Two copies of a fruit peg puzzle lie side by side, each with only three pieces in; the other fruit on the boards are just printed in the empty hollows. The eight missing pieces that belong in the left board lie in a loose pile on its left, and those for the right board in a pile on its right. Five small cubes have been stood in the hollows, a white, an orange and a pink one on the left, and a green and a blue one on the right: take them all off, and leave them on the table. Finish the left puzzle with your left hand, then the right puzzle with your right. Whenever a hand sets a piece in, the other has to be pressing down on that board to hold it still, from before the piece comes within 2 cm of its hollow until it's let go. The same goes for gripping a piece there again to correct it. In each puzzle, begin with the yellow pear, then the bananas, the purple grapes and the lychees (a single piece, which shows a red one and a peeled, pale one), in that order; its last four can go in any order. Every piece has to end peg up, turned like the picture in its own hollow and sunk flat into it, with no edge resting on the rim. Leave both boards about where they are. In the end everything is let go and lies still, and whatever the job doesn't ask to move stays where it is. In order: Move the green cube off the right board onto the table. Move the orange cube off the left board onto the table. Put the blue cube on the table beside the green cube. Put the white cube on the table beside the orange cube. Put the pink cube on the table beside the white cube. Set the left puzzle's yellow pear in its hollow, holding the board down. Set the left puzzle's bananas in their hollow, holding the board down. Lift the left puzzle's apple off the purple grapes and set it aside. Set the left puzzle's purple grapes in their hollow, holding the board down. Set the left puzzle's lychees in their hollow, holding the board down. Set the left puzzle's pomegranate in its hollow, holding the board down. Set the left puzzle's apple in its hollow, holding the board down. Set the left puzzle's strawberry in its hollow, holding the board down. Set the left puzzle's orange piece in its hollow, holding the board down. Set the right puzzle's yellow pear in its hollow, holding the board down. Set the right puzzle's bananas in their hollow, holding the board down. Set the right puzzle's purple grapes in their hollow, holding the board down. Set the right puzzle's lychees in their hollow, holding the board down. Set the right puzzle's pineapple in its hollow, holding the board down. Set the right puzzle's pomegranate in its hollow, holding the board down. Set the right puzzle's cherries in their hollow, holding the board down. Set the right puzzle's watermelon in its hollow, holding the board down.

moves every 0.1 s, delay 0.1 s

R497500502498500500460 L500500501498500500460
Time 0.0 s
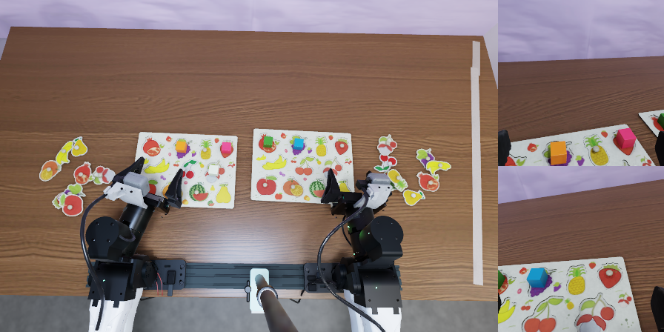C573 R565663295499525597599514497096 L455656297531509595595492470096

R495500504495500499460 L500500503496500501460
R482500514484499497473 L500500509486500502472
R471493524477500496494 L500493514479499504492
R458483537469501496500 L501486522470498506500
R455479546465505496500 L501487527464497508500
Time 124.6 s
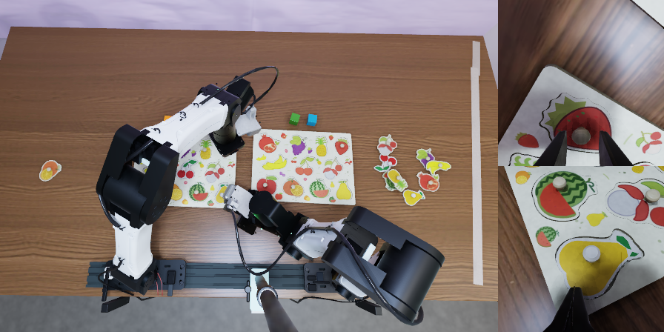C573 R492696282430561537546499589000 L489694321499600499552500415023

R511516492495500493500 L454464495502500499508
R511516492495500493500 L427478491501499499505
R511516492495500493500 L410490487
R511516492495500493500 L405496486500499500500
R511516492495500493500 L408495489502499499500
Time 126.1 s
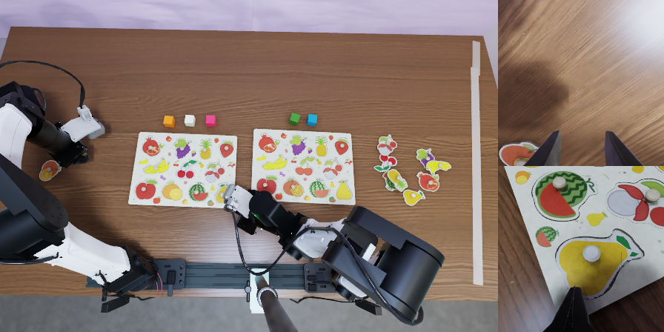C573 R492696282430561537546499589000 L389684308499600501574502433031

R511516492495500493500 L429506486499507499500
R511516492495500493500 L444510487498508498500
R511516492495500493500 L470516489498508498500
R511516492495500493500 L486520492498507497500
R511516492495500493500 L497517494499505498500
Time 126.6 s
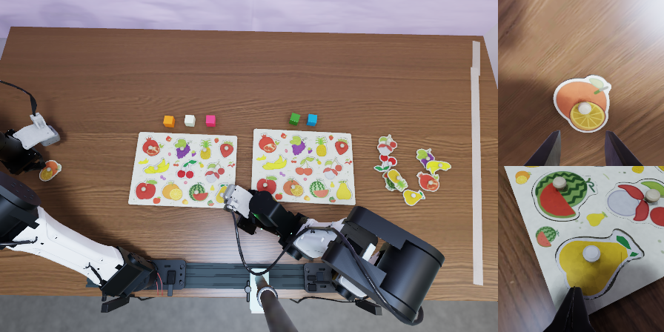C573 R492696282430561537546499589000 L364687305499600501572501430031

R511516492495500493500 L498513496500503499500
R511516492495500493500 L497510496
R511516492495500493500 L498508496
R511516492495500493500 L498507495
R511516492495500493500 L499507495
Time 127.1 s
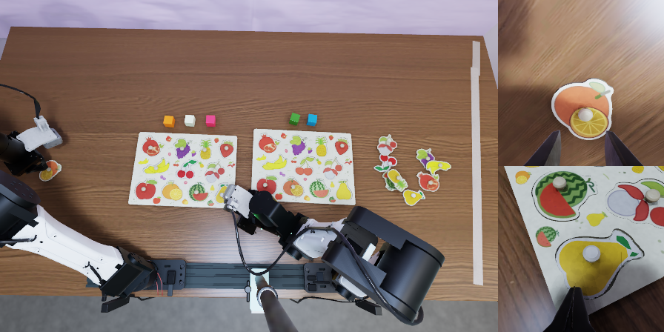C573 R492696282430561537546499589000 L363689305499600500570501428031

R511516492495500493500 L499507495
R511516492495500493500 L499507495
R511516492495500493500 L499507495
R511516492495500493500 L500505496
R511516492495500493500 L500502499
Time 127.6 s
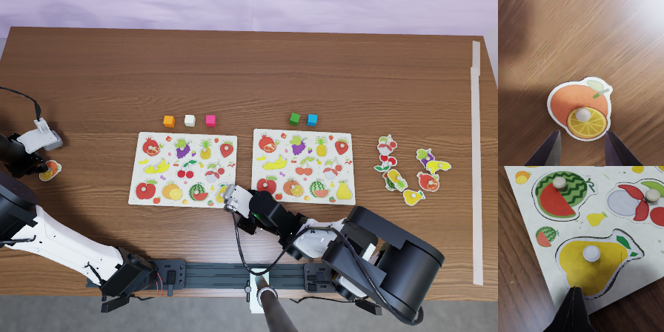C573 R492696282430561537546499589000 L363691304500600500569500428031

R511516492495500493500
R511516492495500493500
R511516492495500493500
R511516492495500493500
R511516492495500493500
R511516492495500493500 L502503501
R511516492495500493500 L503507502
R511516492495500493500 L503511501
R511516492495500493500 L503513501
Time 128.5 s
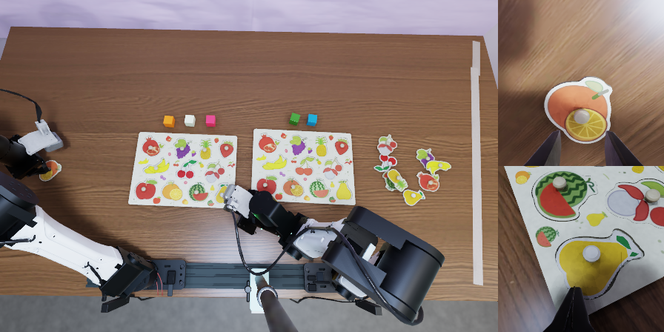C573 R492696282430561537546499589000 L363692304500600500569500428031

R511516492495500493500 L502513502
R511516492495500493500 L501511503
R510516492495500493500 L500508503
R511516492495500493500 L500506503
R511516492495500493500 L501504503
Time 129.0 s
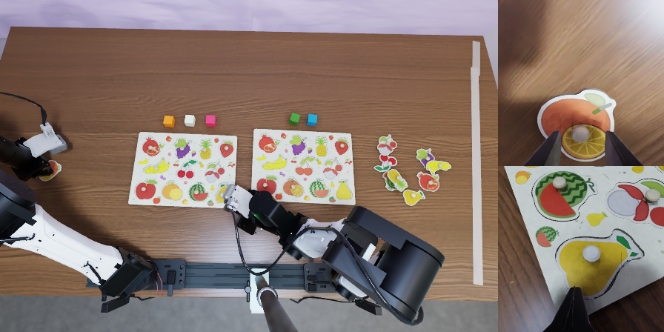C573 R492696282430561537546499589000 L363696304500600500569500428031

R511516492495500493500 L502503502
R511516492495500493500 L502502501
R511516492495500493500 L503501501
R511516492495500493500 L503501501
R511516492495500493500 L503501501
R511516492495500493500 L503501501
R511516492495500493500 L502501500
R511516492495500493500
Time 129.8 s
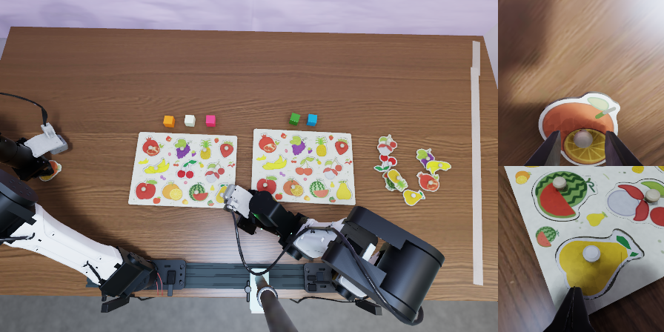C573 R492696282430561537546499589000 L363697304500600500569500428031

R511516492495500493500
R511516492495500493500
R511516492495500493500
R511516492495500493500 L500499500501500501476
R511516492495500493500 L500499500501500501476
R511516492495500493500 L500499501500500501488
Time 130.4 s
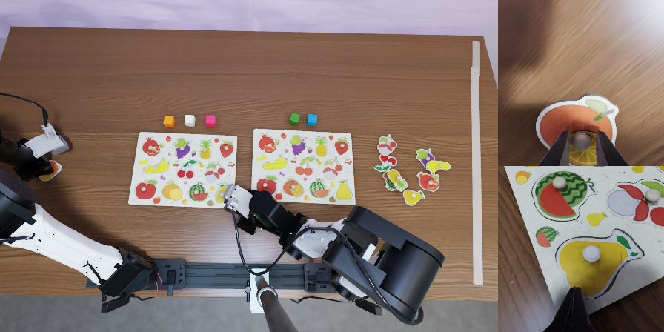C573 R492696282430561537546499589000 L363697304500600500569500428015

R511516492495500493500 L500498501
R511516492495500493500 L499497501
R511516492495500493500 L499498500
R511516492495500493500 L499491500
R511516492495500493500 L499484500
R511516492495500493500 L500468500
R511516492495500493500 L501452500500499501500
R511516492495500493500 L512452500501491501500
R511516492495500493500 L525459497502483501500
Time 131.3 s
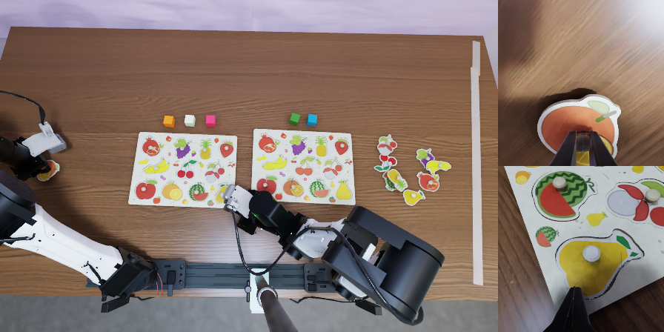C573 R492696282430561537546499589000 L363693304501600500570499429011

R511516492495500493500 L554474491501467500500
R511516492495500493500 L575488486500454498500
R511516492495500493500 L587493486501444498500
R511516492495500493500 L585491492503439501500
R511516492495500493500 L583490494504437502500
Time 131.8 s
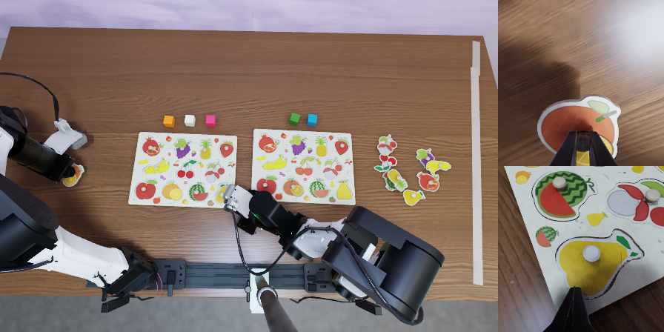C573 R492696282430561537546499589000 L394686297502600497595497469011

R511516492495500493500 L583491495505437502500
R511516492495500493500 L583493494504440501500
R511516492495500493500 L584495493504442500500
R511516492495500493500 L582497492504447500500
R511516492495500493500 L580499491503450500500
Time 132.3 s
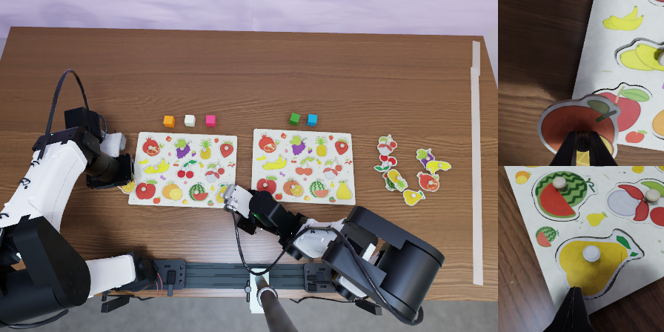C573 R492696282430561537546499589000 L428684293501600500597499523011

R511516492495500493500 L563508494503458500500
R511516492495500493500 L547516498503464500500
R511516492495500493500 L523523502503473500500
R511516492495500493500 L509526506503481501500
R511516492495500493500 L501521508503488501500
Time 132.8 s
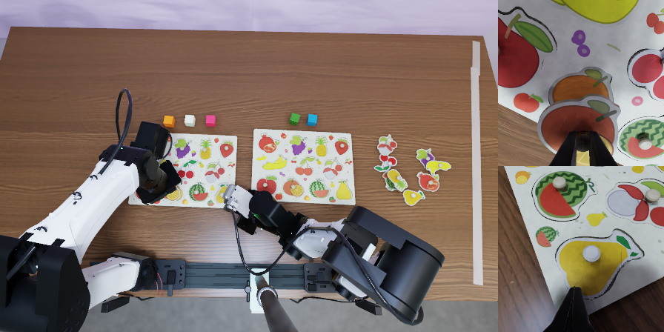C573 R492696282430561537546499589000 L452691288502600500581498559011

R511516492495500493500 L499514509503494501500
R511516492495500493500 L499505510504497501500
R511516492495500493500 L499502508503499502500
R511516492495500493500 L498501505
R511516492495500493500 L497501503
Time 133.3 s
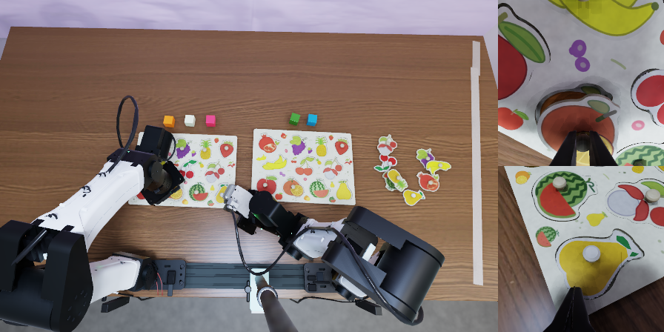C573 R492696282430561537546499589000 L452694290503600503578496563011

R511516492495500493500 L497501502
R511516492495500493500 L497501502
R511516492495500493500 L497501502
R511516492495500493500 L497500502
R511516492495500493500 L497499502
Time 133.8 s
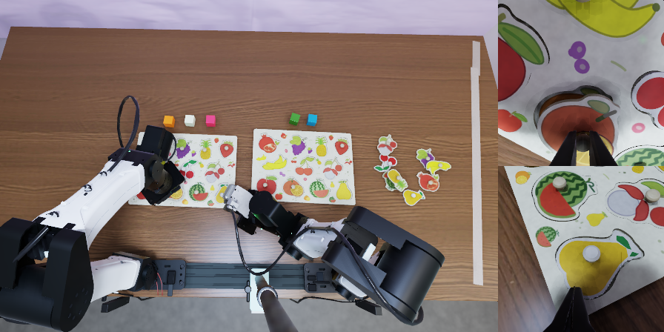C573 R492696282430561537546499589000 L452695290502600503577497563011

R511516492495500493500 L498499502
R510516492495500493500 L499499501
R511516492495500493500
R511516492495500493500
R511516492495500493500
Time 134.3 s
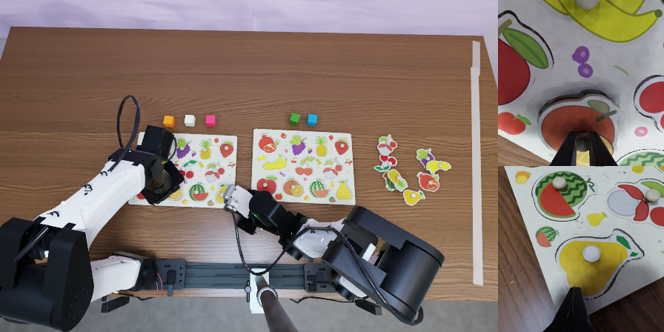C573 R492696282430561537546499589000 L451695290501600503578498563011

R511516492495500493500 L500501501
R511516492495500493500 L501502500499500500500
R511516492495500493500 L500502500
R511516492495500493500
R511516492495500493500
R511516492495500493500
R511516492495500493500
R511516492495500493500
R511516492495500493500
R511516492495500493500
R511516492495500493500 L500501500499500500500
R511516492495500493500 L500503499
R511516492495500493500 L500504498498500500500
R511516492495500493500 L500505497497500500500
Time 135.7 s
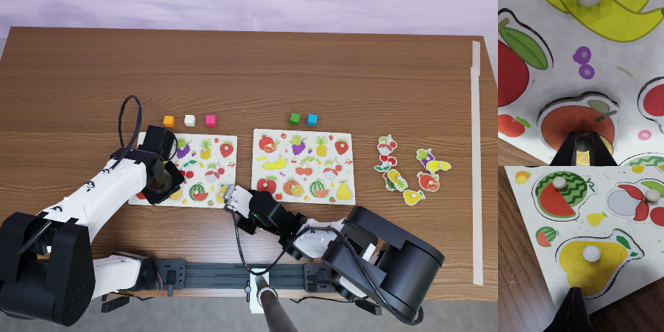C573 R492696282430561537546499589000 L451696290500600501578499563011

R511516492495500493500 L500504498
R511516492495500493500 L500502499
R511516492495500493500
R511516492495500493500
R511516492495500493500
R511516492495500493500
R511516492495500493500
R511516492495500493500
R511516492495500493500
R511516492495500493500
R511516492495500493500
R511516492495500493500
R511516492495500493500
R511516492495500493500
R511516492495500493500
R511516492495500493500
R511516492495500493500
R511516492495500493500
R511516492495500493500 L500500499500500500514
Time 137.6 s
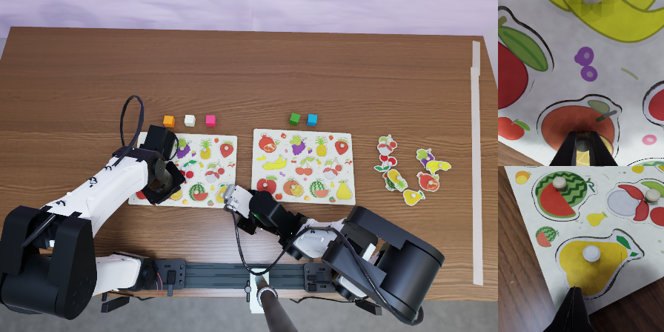C573 R492696282430561537546499589000 L451697289500600499578501563011

R511516492495500493500 L500500499500500500514
R511516492495500493500 L500500499500500500509
R511516492495500493500
R511516492495500493500
R511516492495500493500
R511516492495500493500 L499495499
R511516492495500493500 L499490499
R507511494495500493500 L502477499501502499500
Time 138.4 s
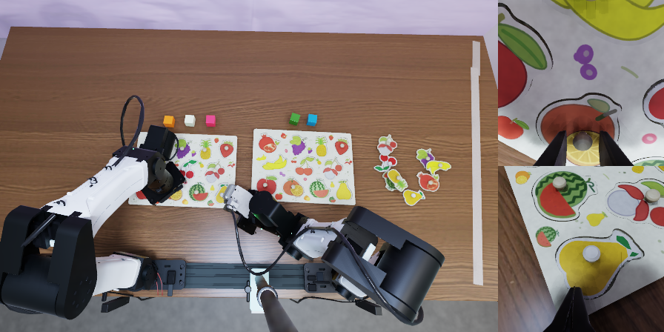C573 R492696282430561537546499589000 L451697289500600498578501563023

R504506496495500493500 L504463501502504498500
R501502497495500493500 L518464504507516494477
R499497499496500494500 L529473502509528490477
R499491499497500496500 L548487496515546486491
R499484499498500497500 L561494495520558483500
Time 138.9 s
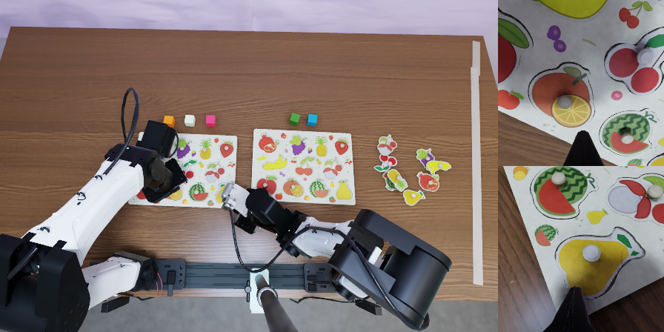C573 R492697282433566535546500589000 L456688289506600504587493549000

R504470499498501498500 L572497497529565482500
R505455501498502500500 L578495504536567481500
R520455507495507502526 L582491511544564481500
R534460511491511503526 L585487515549561481500
R559476511483518501518 L585484517552554482500
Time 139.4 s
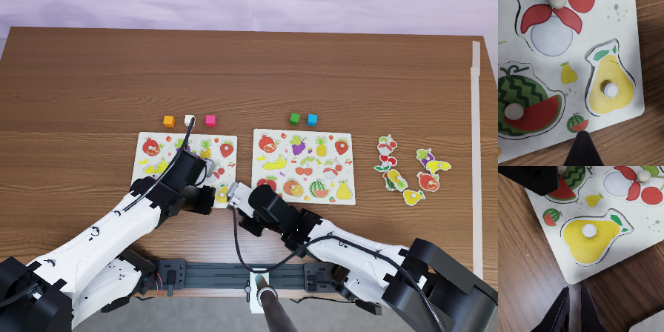C573 R501689281440574532552505585026 L484691282535592518588474460000

R573485506477521499500 L584480519554548482500
R581487502473526500500 L571480521548536483500
R582488499471529501500 L558480522542526485500
R580485499471533502500 L540480523532514487500
R579484501473536502500 L528482521524507489500
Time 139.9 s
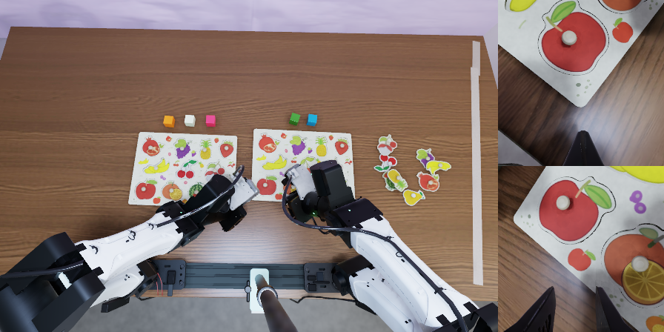C573 R535689283457587526582525551026 L504693281557577529556490418000

R579485502474541502500 L519484517516503491500
R581487504475545500500 L514486514512502492500
R584487507478548497500 L511486511509501493500
R589488510480550493500 L509487509508501494500
R594489511483550489500 L507488507507501495500
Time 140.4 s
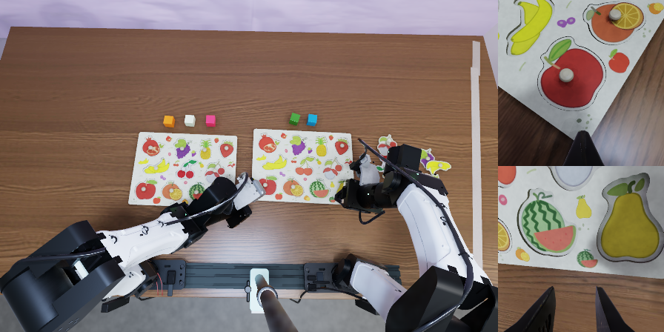C573 R569687283469594512592533477026 L508692285562570535552497415000

R597490511485550486500 L507489507506500496500
R599491511487546483500 L506490506505500496500
R600491512489543481500 L506490506505500496500
R588494511492535481500 L505492504504500497500
R576496510495528482500 L503495503503500498500
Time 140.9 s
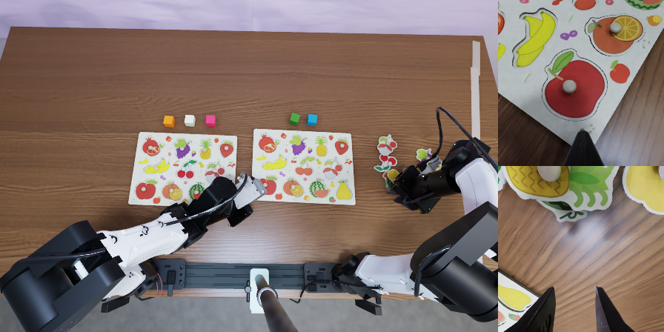C573 R604687284486599502562510422026 L509690286564567538552499414000

R552501508498517485500 L502497501
R537504510501510488500
R526502511503505489500
R522499512505503490500
R520496512505502491500
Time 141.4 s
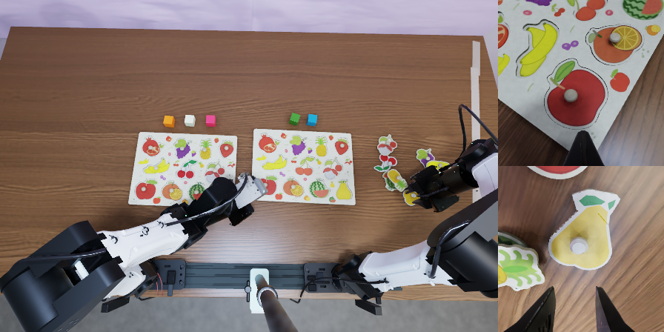C573 R616691284493600495547499412026 L510689286565565539552500414000

R517495511505501492500
R516495509504501493500
R515495509504501493500
R515495509504501493500
R515494509504501493500
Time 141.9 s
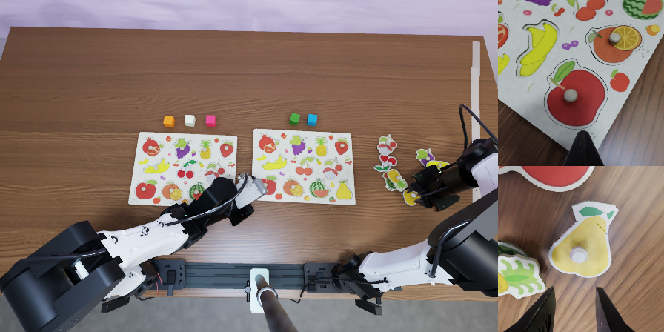C573 R617691285495600496546499411026 L510689286565565539552500414000

R513494508504501494500
R510494506504500495500
R508494505503500497500
R505494504502500498500
R503494503
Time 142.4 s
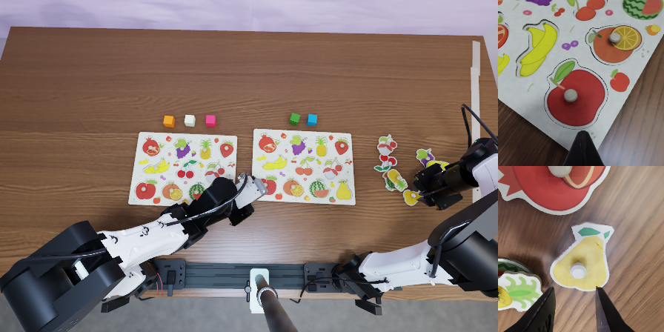C573 R619691286499600498545499411026 L510689286565565539552500414000

R502495503
R501496501
R500497501
R499498500
hold
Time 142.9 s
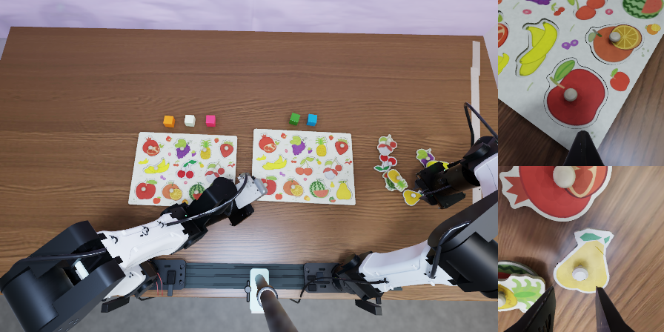C573 R620690287500600500545500411026 L510689286565565539552500414000

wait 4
R499505498 L502504500
R500509496501500500500 L503508500
R500513496 L504513501
R499517496 L504518502
R499518498 L503516502
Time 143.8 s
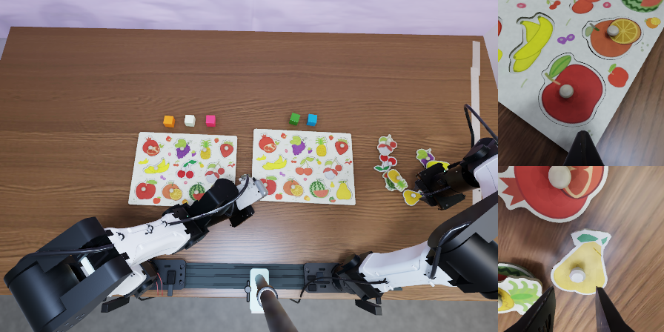C573 R621691286501600500544500410026 L510692286564566538551500414000

R500518500 L502512503
R500517500 L500509502502500497500
R499517499 L498509501502500497500
R498517497 L494512499
R496517496498499502500 L492515497
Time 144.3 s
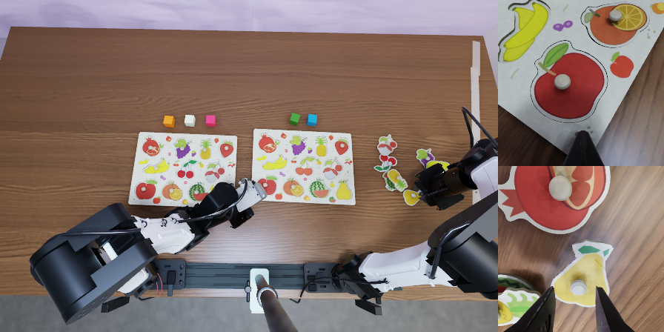C573 R622693287503600502544501410026 L510696285566564540551501414000

R495516496498499503500 L492515496
R495515496498499503500 L492515496497500503500
R496514496498499503500 L492515496496500504500
R496514496498499503500 L492515496496500504500
R496512496498499503500 L492515496496500504500
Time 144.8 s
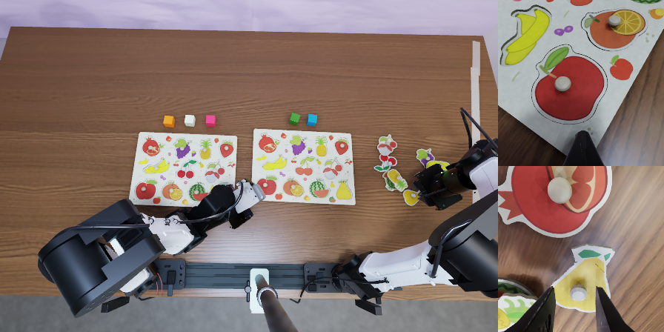C573 R622694287502600502545501410026 L510696286568561541551502414000

R497507497 L492515496495500504500
R499502499 L491515496495500505500
L491515495495500505500
L491515495496499505500
L491515495496499506500
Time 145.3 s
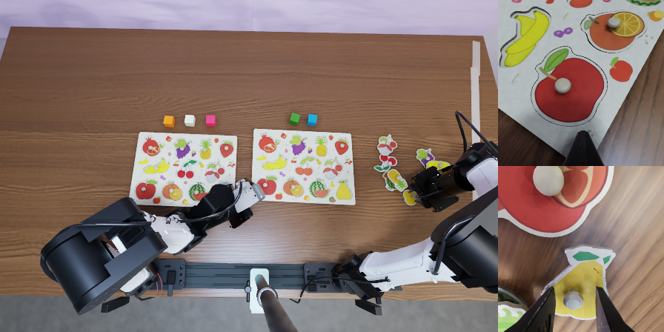C573 R621697286501600500545500411026 L511696286569560541550501414000

L491515495496499506500
R500500500500500500481 L491515495496499506500
R500500500500500500481 L491515495496499506500
R500500500500500500492 L491515495496499506500
L491515494495499506500
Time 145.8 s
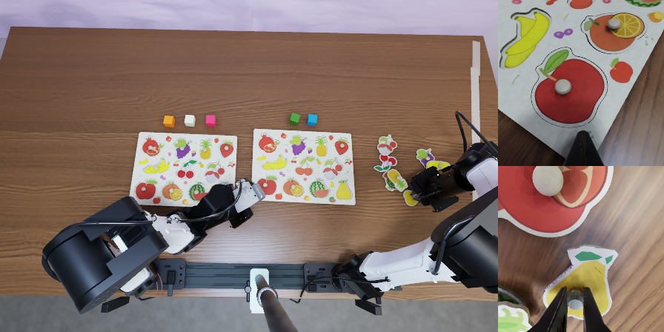C573 R621697286501600500545500411010 L511696286569560541550501414000

L491515494495500506500
L491515494495499506500
R500493500 L490516494496499506500
R500487500 L489517494496499506500
R499470500 L489518493496499506500
R499454501 L488519493495499506500
R491452504502493498500 L488519493495499507500
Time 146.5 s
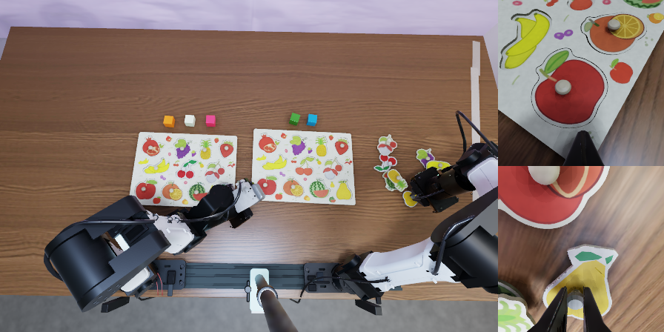C573 R620695285499600499545499411010 L511696286569559541550501414000

R481460504502486498500 L488518493495499507500
R454476502501469499500 L488518493495499507500
R433488503500455500500 L488518493494499507500
R417494503499442500500 L488518493494499507500
R416494506501434498500 L488519493494499508500
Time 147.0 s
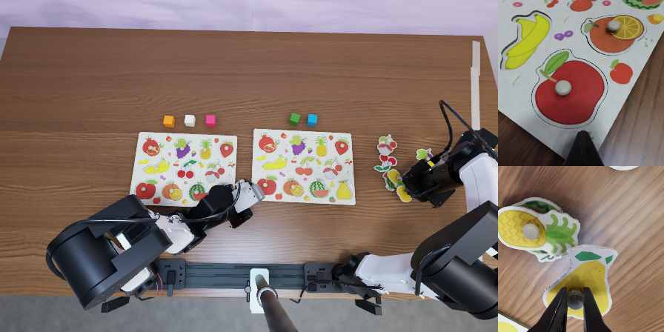C573 R607685287501600501571500429011 L511696286570558541550501414000

R420496508502431498500 L488518493495499508500
R424499507502431497500 L488518493495499507500
R443508506502443497500 L488518493495499507500
R459516506503456498500 L488518493495499507500
R480522506503474498500 L488519493494499508500
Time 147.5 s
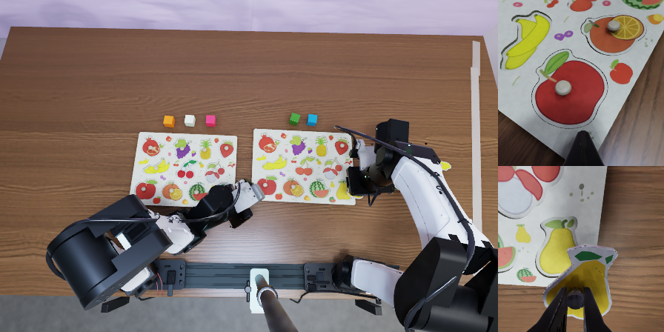C573 R575687289500600501600500508011 L511696286570558541550501414000

R492524508504486499500 L488519493494499508500
R498519509504493499500 L488518493494499508500
R499512509504496499500 L489518493495499507500
R500504509504498499500 L488518493495499507500
R500501507503499499500 L488518493495499507500
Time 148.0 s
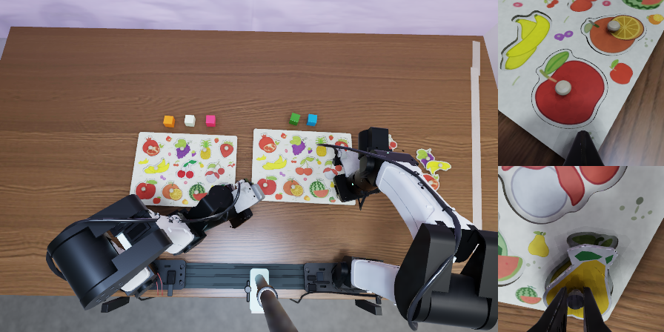C573 R572695289500600502597499523011 L511696286570558541550501414000

R499500504 L488519493494499508500
R499500502 L488519493494499508500
L488518493494499508500
L489518493494499507500
L489518493494499507500
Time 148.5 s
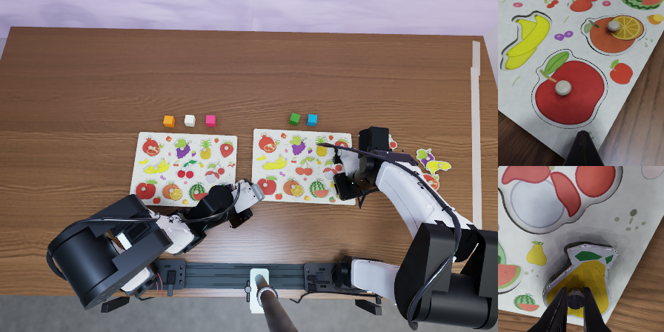C573 R572695290500600504597499524011 L511696286570558542550501414000

L488518493495499507500
L488518493495499507500
L488518493494499508500
L488519493494499508500
R500503499499500500500 L488518493494499508500
R500505497497500500500 L488518493495499508500
R500507496497500500500 L488518493495499508500
R499506496497500500500 L488518493494499507500
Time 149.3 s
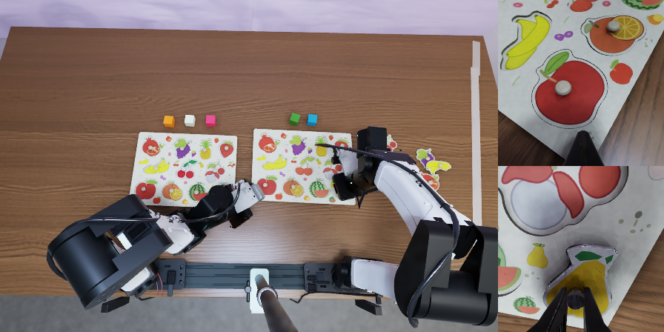C573 R572696290501600502597499524011 L511696286570558542550501414000

R499503498 L489518493494499507500
R500502499 L489518493494499507500
R500502499 L488518494495499508500
R500502499 L488518493495499508500
R500502499 L488518493495499508500
R500502499 L488518493494499507500
R500502499 L489518493494499507500
R500502499 L489518493494499507500
R500502499499500501514 L488518493495499508500
R500502499499500500514 L488518493495499508500
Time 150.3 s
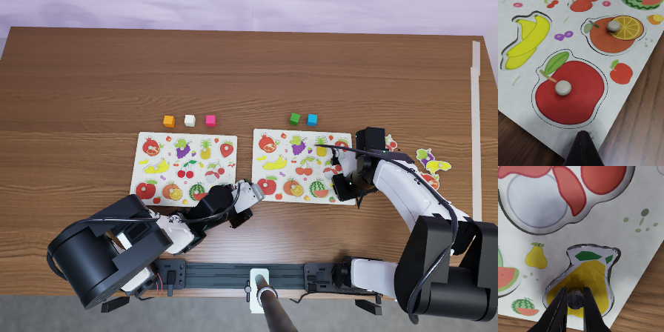C573 R572696290501600501597499525012 L511696286570558542550501414000

R500501499499500500510 L488518493494499508500
L489518493494499507500
L489518493494499507500
L489518493494499507500
R500494499 L488518493494499508500
R500488499 L488518493495499508500
R503472500500503500500 L488518493495499508500
R506455502500506500500 L488518493494499507500
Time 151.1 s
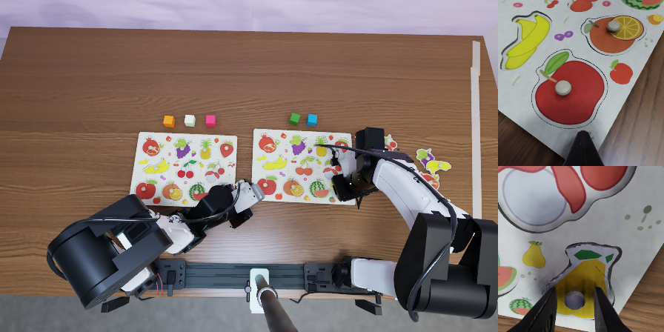C573 R572696289501600499597499525024 L511696286570558542550501414000

R523454510502521500506 L489518493494499507500
R538463511502536500506 L489518493494499507500
R559481510500555501500 L488517494495499508500
R570491511498566502500 L488518494495499508500
R579495517499571502500 L488518493495499508500
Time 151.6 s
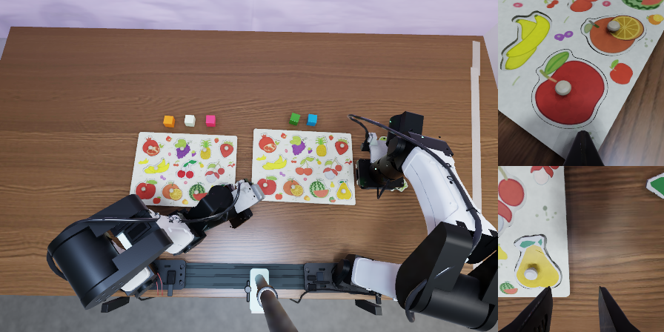C573 R586685293502600500599498487030 L511696286570558542550501414000

R582495522501572501500 L489518493494499507500
R582493524502569500500 L489518493494499507500
R581493524502568500500 L489517493494499507500
R579494522501564500500 L488518493495499508500
R576494520501562501500 L488518493495499508500
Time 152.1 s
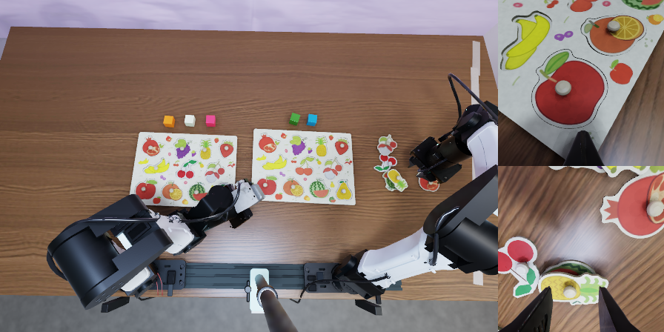C573 R621685302502600499553499415030 L511696286570558542550501414000

R560496514500552502500 L488518493494499508500
R546497509500542502500 L489518493494499507500
R522500502499528503500 L489518493494499507500
R509502499499518503500 L488518493494499507500
R500502498499510502500 L488518493494499507500
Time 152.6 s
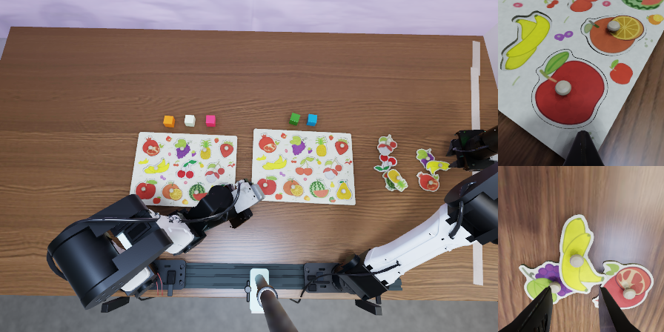C573 R643686308502600500500500400030 L511696286570558542550501414000

R500500499500506501500 L488518493495499508500
R501498500500504500500 L488518493495499508500
R502498500 L488518493495499508500
R502498500 L489518493494499507500
R502498500 L489517493494499507500
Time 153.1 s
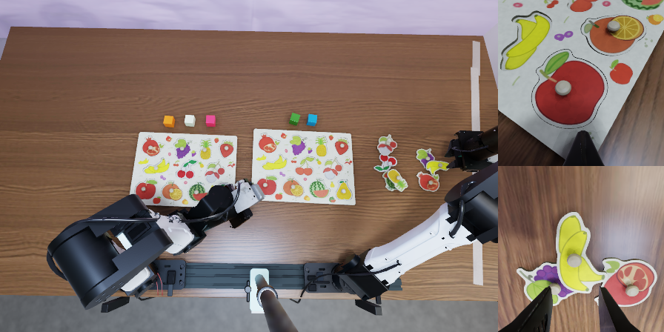C573 R642687308501600499495499400030 L511696286570558541550501414000

R502498500 L489518493494499507500
R501498500 L488518493494499508500
L488518493495499508500
L488518493495499508500
L489518493494499507500
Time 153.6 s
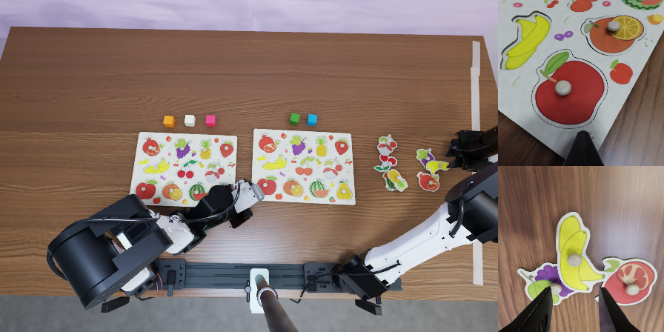C573 R643687308500600499493499400030 L511696286570558541550501414000

R501504500501502501500 L489518493494499507500
R501510500502504502500 L489518493494499507500
R501515501502507504500 L488518493495499508500
R502519500503510505500 L488518493495499508500
R502520500502508504500 L488518493494499508500
R502518501502506502500 L489518493494499507500
R501516502502503501500 L489518493494499507500
